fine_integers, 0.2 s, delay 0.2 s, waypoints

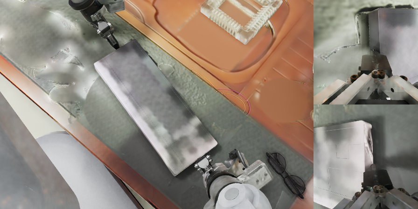R 326 -144 18, 16 46 -88, 2 -89 -46, 0. L 353 227 22, 11 -47 -88, -12 -88 46, 0. Camera 144 -201 969, 19 24 -95, 78 -63 0
32634,-14444,1784,-26556,273,-2246,0,35262,22664,2187,26495,-1165,1899,0

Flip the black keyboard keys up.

32593,-12544,6368,-26325,148,-2258,0,35091,21122,6677,26271,-1049,1915,0
